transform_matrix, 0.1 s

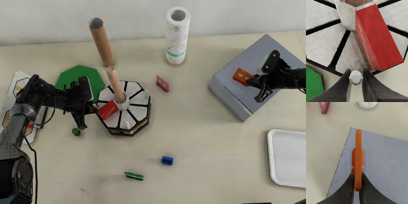R 421 -310 171, 39 48 -79, 78 -63 1, 6. L 373 221 120, 11 -49 -87, -97 -24 1, 13. Camera 70 22 865, 39 0 -92, -5 -100 -2
right matrix: 0.491 0.778 0.391 0.421 0.614 -0.628 0.478 -0.310 0.618 0.005 -0.786 0.171; gripper: 0.006
left matrix: 0.212 -0.971 0.113 0.373 -0.840 -0.240 -0.486 0.221 0.499 0.008 -0.867 0.120; gripper: 0.013

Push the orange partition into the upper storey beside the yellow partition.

right matrix: 0.492 0.779 0.388 0.420 0.618 -0.627 0.475 -0.307 0.614 0.006 -0.790 0.171; gripper: 0.000
left matrix: 0.211 -0.971 0.113 0.373 -0.840 -0.239 -0.486 0.221 0.499 0.008 -0.867 0.120; gripper: 0.000
